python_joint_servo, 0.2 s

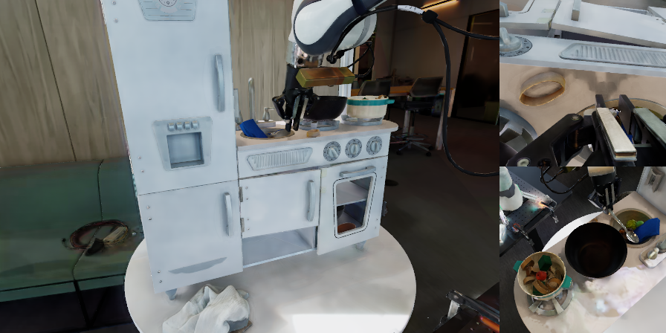R joints -1 -5 11 -118 -6 131 17, 602 91 35, 31 -4 -95, 9 100 -2, 20. Camera -15 543 176, 84 -43 -32, -47 -88 -4
arm.servo_j([-0.013, -0.080, 0.188, -2.056, -0.112, 2.292, 0.303])
arm.gripper.move(0.020)

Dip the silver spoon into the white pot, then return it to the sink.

arm.servo_j([-0.021, -0.073, 0.184, -2.089, -0.119, 2.346, 0.337])
arm.gripper.move(0.000)
